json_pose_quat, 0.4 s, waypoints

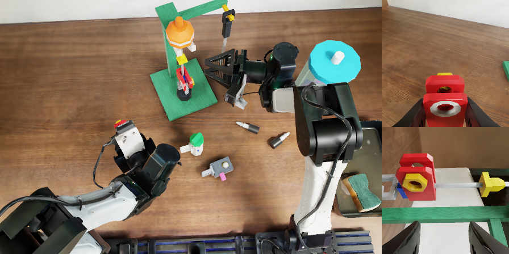R 444 -51 176, 16 99 1, 1 -1 100, 43. L 292 173 117, 85 44 -29, 47 -88 1, 34. Camera -1 5 890, 36 0 -93, -4 -100 -1
{"right": {"position": [0.444, -0.051, 0.176], "rotation": [0.054, 0.061, 0.701, 0.708], "gripper": 0.043}, "left": {"position": [0.292, 0.173, 0.117], "rotation": [0.138, -0.780, -0.197, -0.578], "gripper": 0.034}}

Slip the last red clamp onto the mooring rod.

{"right": {"gripper": 0.042}, "left": {"position": [0.316, 0.166, 0.150], "rotation": [0.106, -0.835, -0.014, -0.540], "gripper": 0.000}}
